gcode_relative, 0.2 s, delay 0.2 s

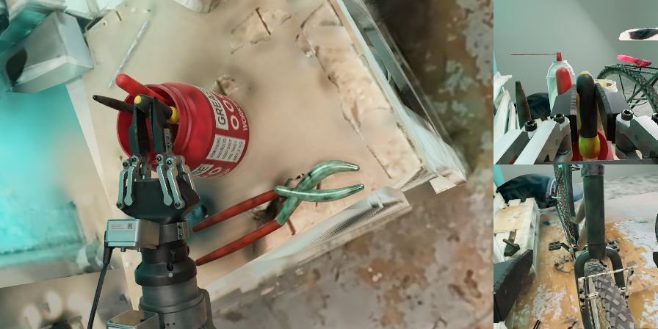R 423 -333 230, 92 26 -28, 26 -97 -3, 100. L 549 377 194, 98 3 18, 3 -100 -2, 16. Camera 457 -8 689, 5 47 -88, 1 -88 -47

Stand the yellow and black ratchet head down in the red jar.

T2 G91 G1 X-0.3 Y-0.4 Z0.3 A0.0 B0.0 C0.0 S0.0
